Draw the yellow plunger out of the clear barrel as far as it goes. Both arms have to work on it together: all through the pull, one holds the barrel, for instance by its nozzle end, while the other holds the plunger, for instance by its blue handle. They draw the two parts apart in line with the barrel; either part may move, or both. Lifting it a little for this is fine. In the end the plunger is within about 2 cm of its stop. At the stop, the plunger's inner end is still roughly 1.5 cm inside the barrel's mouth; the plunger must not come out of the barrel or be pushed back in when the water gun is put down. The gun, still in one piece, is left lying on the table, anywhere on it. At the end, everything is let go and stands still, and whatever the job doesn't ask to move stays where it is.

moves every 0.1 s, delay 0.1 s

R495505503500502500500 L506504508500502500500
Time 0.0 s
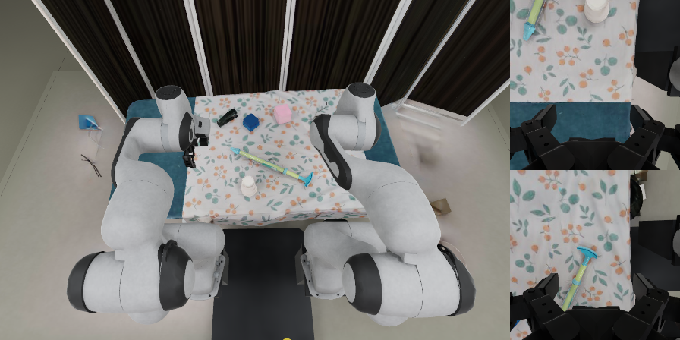C563 R571721375499600500498500400085e572636257 L444723373500600499502499400085e447634258

R491511506500504500500 L512508517500504500500
R484521511500506500494 L522514531500507500494
R481526514500508500494 L527517538500509500494
R479531515500509500492 L531521542500510499491
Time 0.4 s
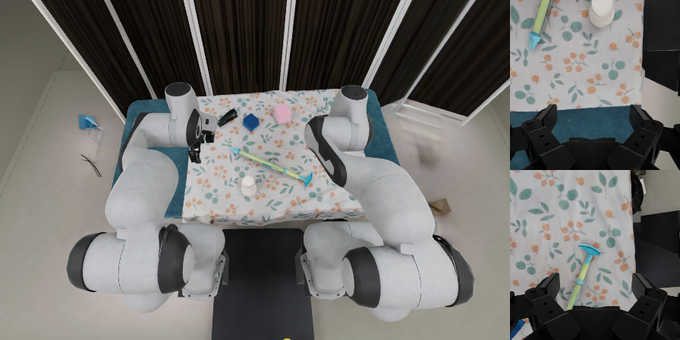C563 R567727377499600501490500400081e571634261 L450727382499600499494499400081e447631267

R479533515500509500500 L531524543500510499500
R480535513500510500493 L530526543500510499492
R482535513500510500500 L530527543500511500500
R484537511500509499493 L529530541500511500492
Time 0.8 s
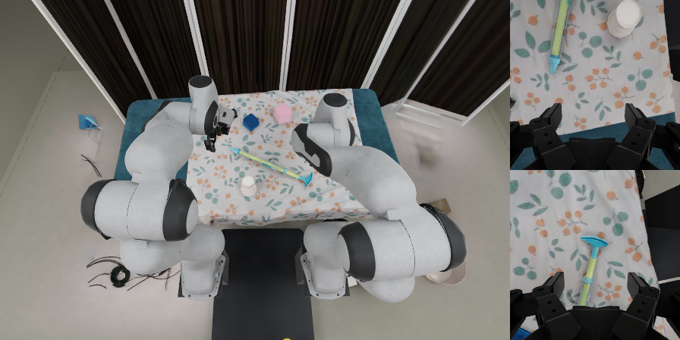C563 R558743383499600500474500403070e569629276 L464739402500600499476499403070e448628294

R486538510500510499500 L528534540500510500500
R489540508500510500493 L525539536501510499492
R491539508500510500500 L523542534501511500500
R494536506500507500500 L516541525500508500495
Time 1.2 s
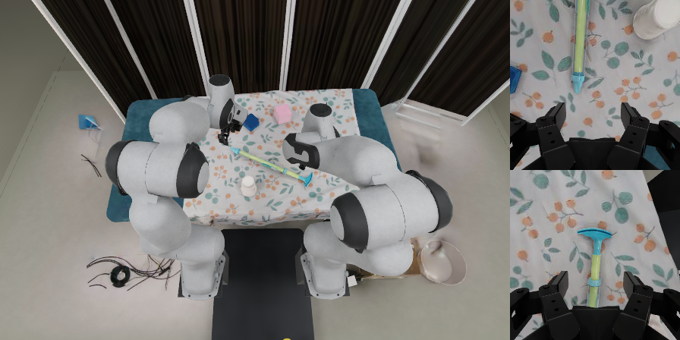C563 R553757386500600500462500408063e567628289 L473753415500600500462500407062e451631314

R495532504500504500500 L513539519500505500500
R499525502 L506532511
R500521502 L504527506
R500514502 L502518503
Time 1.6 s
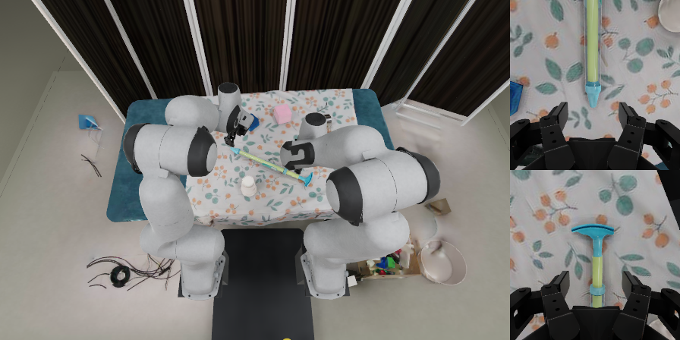C563 R551769387499600500456499410061e567628302 L477768422500600500456500410059e453637329

R500509501 L501512503
R500504501 L500505502
L500502501
hold
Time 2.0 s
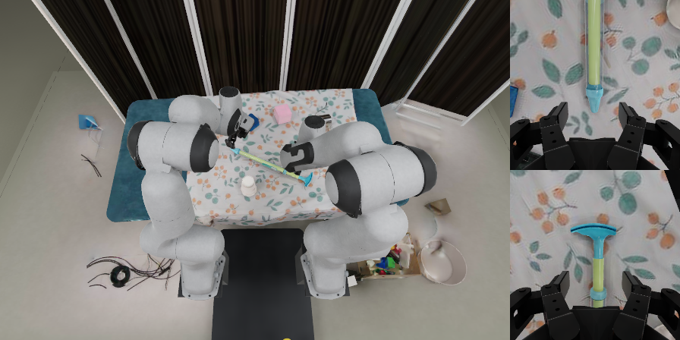C563 R551772387499600500456500410061e567629306 L478773422500600500456500410059e454639332

hold
hold
hold
hold
hold
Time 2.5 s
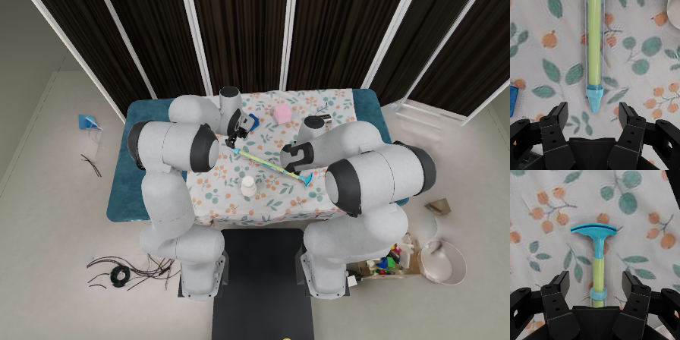C563 R551773387499600500457500410061e567629307 L478773422500600500456500410059e454639332

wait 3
R505504495 L505504497
R510509491 L510509493
R511519490 L511518492
R508524493 L508524494
R503528497 L503528498
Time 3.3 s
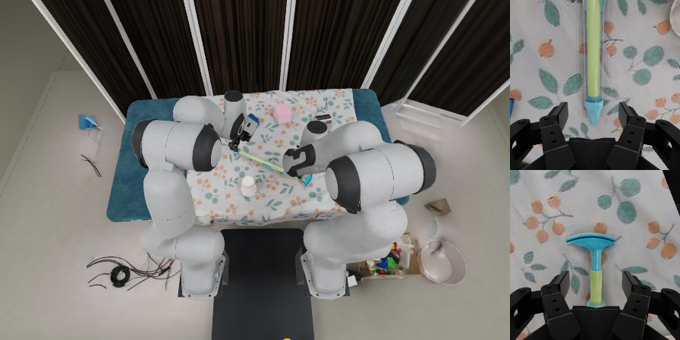C563 R555779384499600500457499410061e568630311 L482779420500600500456500410059e456641335

R502527499 L502527499
R501523501 L501522500
R501519501 L500518501
R501512501 L500512501
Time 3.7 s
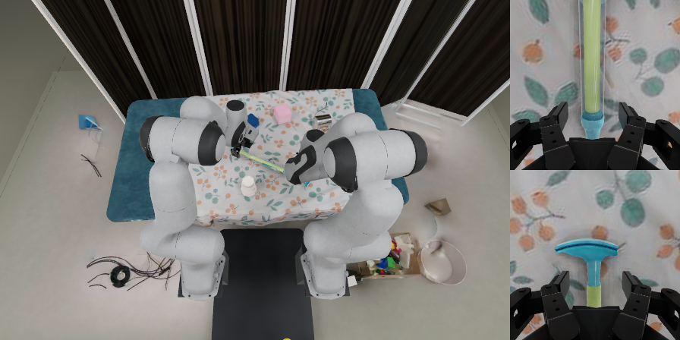C563 R555790384499600500457499410061e569633322 L482789420500600500456500410059e457645341

R501509500 L500509501
R501505501 L500504500
R501503501 L500502500
R500501500500500499460 L500501500500500500460
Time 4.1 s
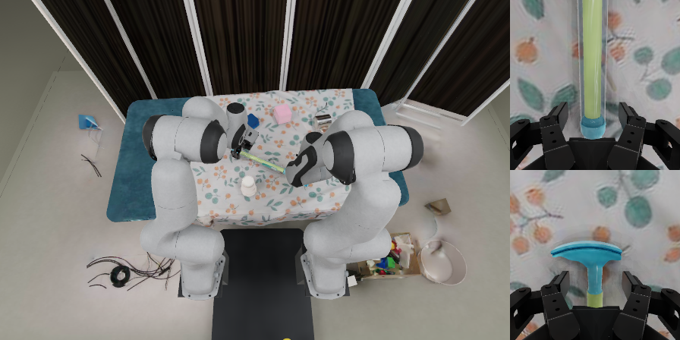C563 R555792384499600500457500410061e569635326 L482792420500600500456500410059e457647343

R500500500500500499460 L500500500500500500460
R500500500500500500460 L500500500500500500460
R502500500500500500460 L500500500500500500460
R501500500500500500460 L500500500500500500461
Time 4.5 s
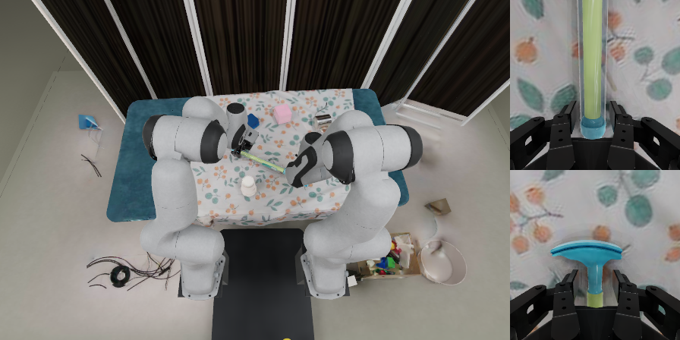C563 R555792384500600500456500410035e569635326 L482792420500600500456500410034e457647343

R500500500500500500469 L500500500500500500470
R500500500500500500478 L500500500500500500472
R500500500500500500484 L500500500500500500472
R500500500500500500484 L500500500500500500472
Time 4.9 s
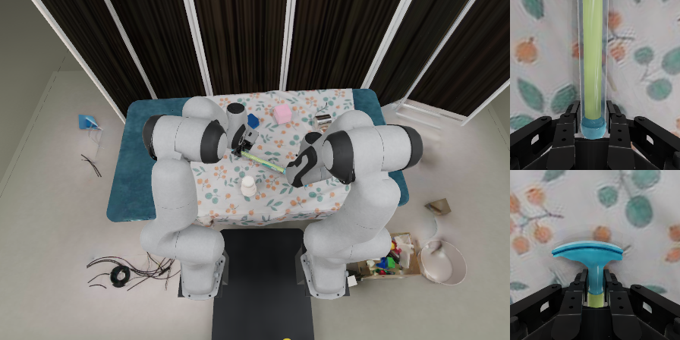C563 R555792384500600500457500410017e569635326 L482792420500600500456500410028e457647343

R500500500500500500484
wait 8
R501496500 L500496500
R501492499 L499492500
R504488498 L497489501
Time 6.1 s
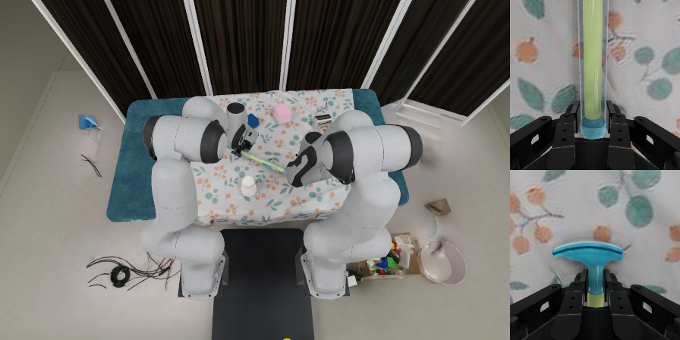C563 R555792384500600500456500410017e569634326 L482792420500600500456500410028e457647343

R506488496 L494488501
R511493493 L489493504
R513498491 L486498506
R517500490 L483500508
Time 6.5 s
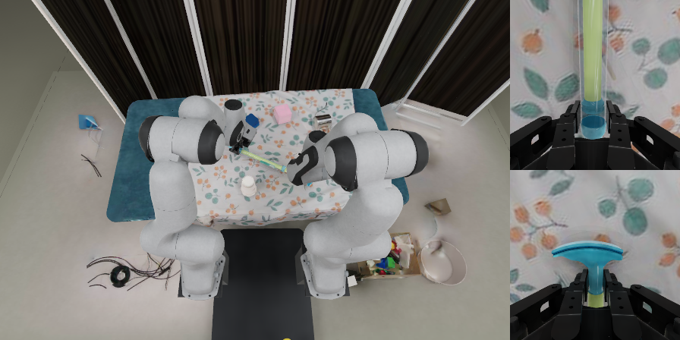C563 R559789382500600500456500410017e570632320 L478788422500600500456500410028e455645341

R519499490 L481500510
R521498489 L481499510
R521498489 L481499510
R520499489 L482499510
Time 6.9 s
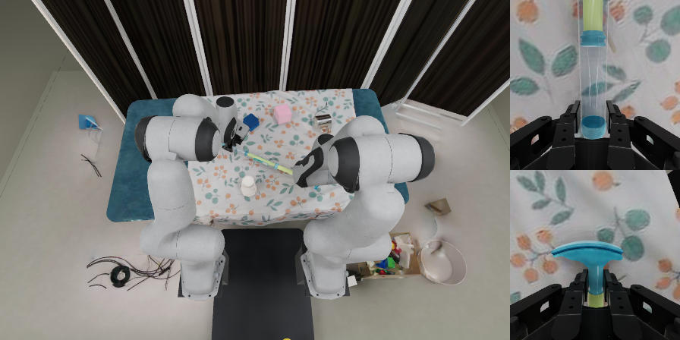C563 R566789378500600500456500410017e571632318 L471788425500600500456500410028e453646343

R520499489 L481500511
R520499489 L480500511
R520498489 L481500510
R518499490 L484499509
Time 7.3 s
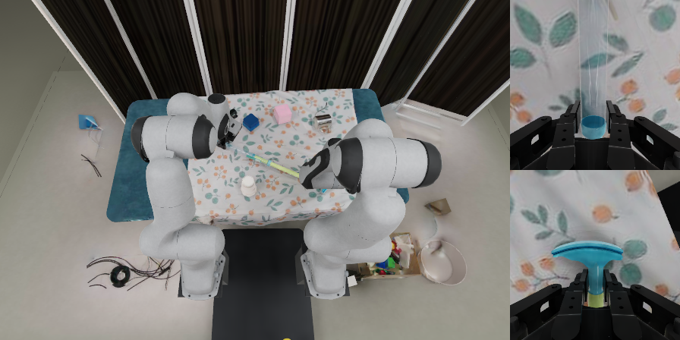C563 R576789374500600500456500410017e573631316 L461789430500600500456500410028e450648345

R516499491 L486499508
R512500493 L489501506
R510501494 L491502505
R507503496 L494504503
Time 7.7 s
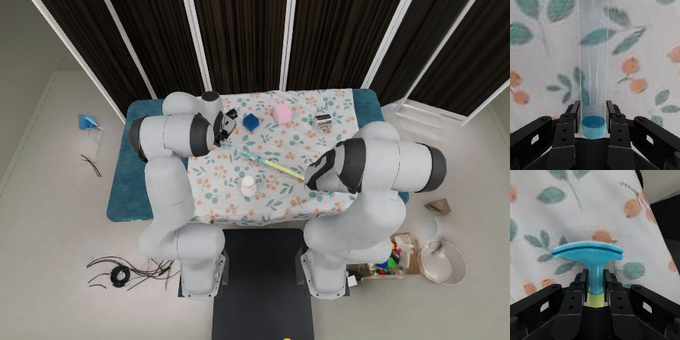C563 R582789371500600500456500410017e575631315 L455789433500600500456500410028e448649346

R505505497 L496504503
R503506499 L498505502
R503506499 L499505502
R502504500 L499504501
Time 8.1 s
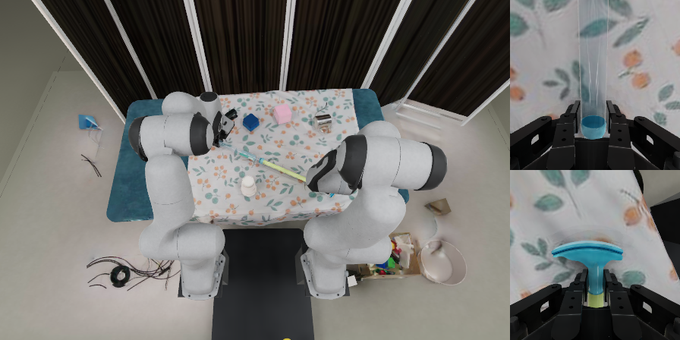C563 R583791370500600500456500410017e576631317 L454791433500600500456500410028e447650347

R501503500 L499502501
hold
hold
hold
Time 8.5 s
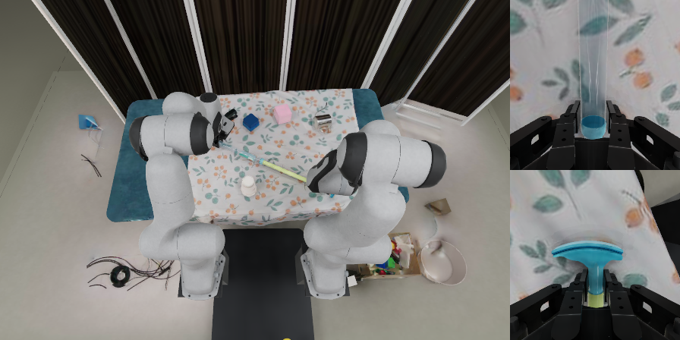C563 R583792370500600500456500410017e576632319 L454792433500600500456500410028e447651348

hold
R500500500500500500535 L501500500500500500523
R500500500500500500535 L501500500500500500523
R500500500500500500533 L501500500500500500523
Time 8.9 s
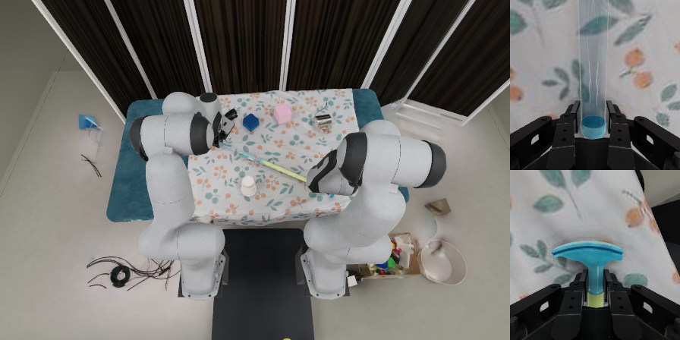C563 R583792370500600500456500410026e576632319 L454792433500600500456500410035e447651348

R499500500500500500525 L500500500500500500516
R499500500500500500517 L500500500500500500508
R499500500500500500508
hold
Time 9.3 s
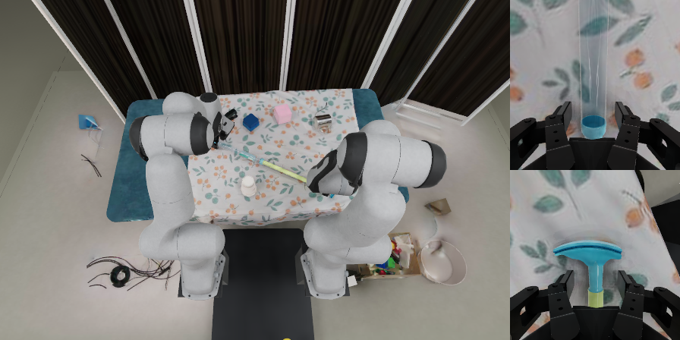C563 R583792370500600500456500410051e576631317 L454792434500600500456500410051e447650348

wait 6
R500490500500500500506 L500490500500500500506
R500481500500500500506 L500481500500500500506
R501462499500500500517 L500462499500500500517
R500452498499500500513 L500452497499500500513
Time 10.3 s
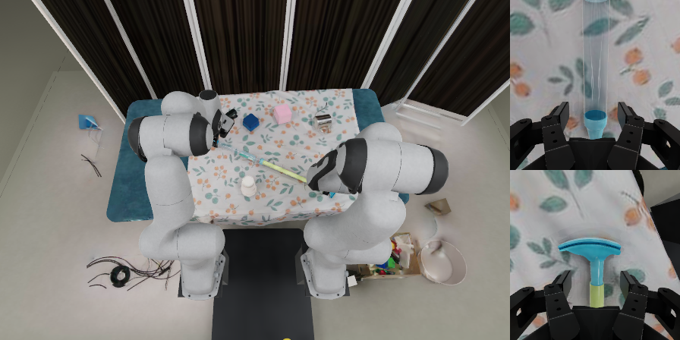C563 R583785371500600501456501410060e573630307 L454784434500600501456501410059e447647344

R499451498499500501520 L500452496499500500521
R498457498499500501512 L499458497499500500513
R500471499500500501515 L500473498500500499515
R500479499500500500507 L500481498500500499508
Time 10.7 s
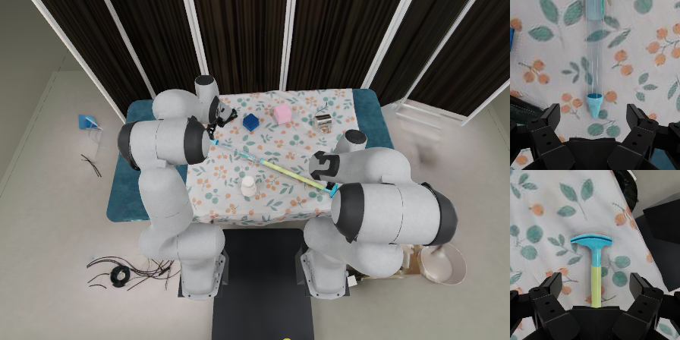C563 R583766371500600500456500410081e568628285 L454766434500600500456500410081e447640335

R499492499 L500492499
R499498499 L500498498
hold
hold
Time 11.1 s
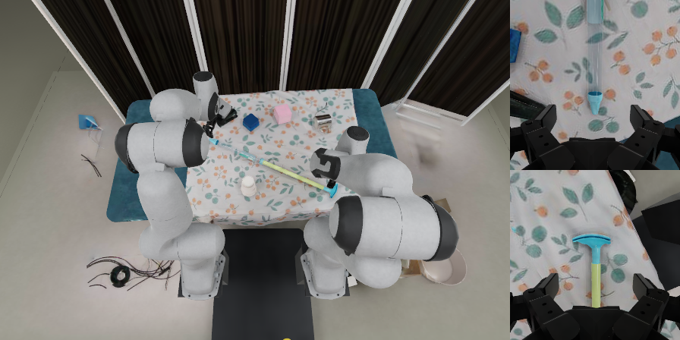C563 R583764370500600500456500410085e567628280 L454764434500600501456501410085e447639333

hold
hold
hold
hold
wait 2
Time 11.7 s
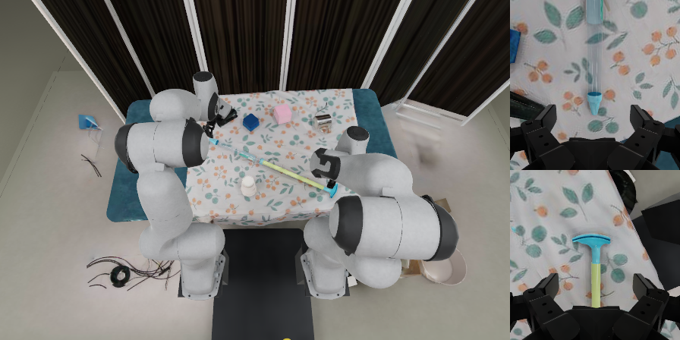C563 R583764370500600500456500410085e567628280 L454764434501600500456501410085e447639333

hold
hold
hold
hold
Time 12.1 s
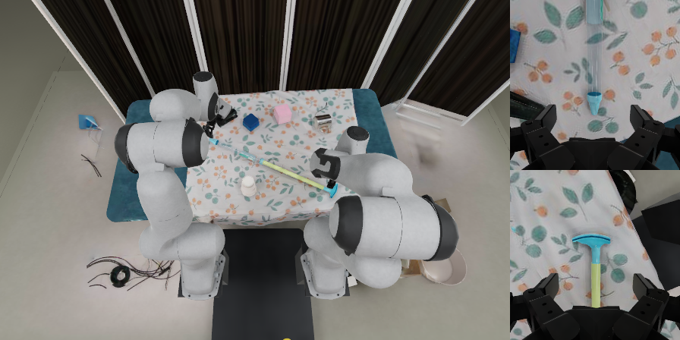C563 R583764370500600500456500410085e567628280 L454764433501600500456501410085e447639333

hold
hold
hold
hold
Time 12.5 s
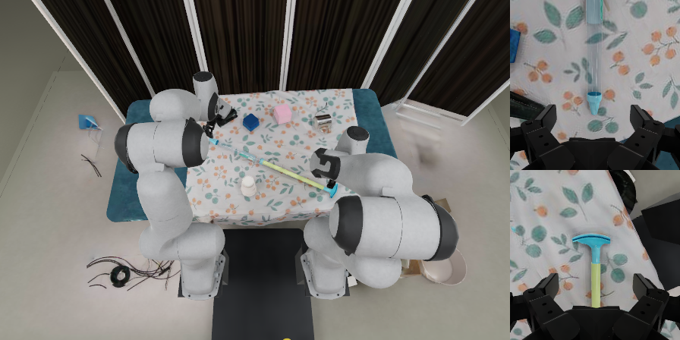C563 R583764370500600500456500410085e567628280 L454764433501600500456501410085e447639333

done
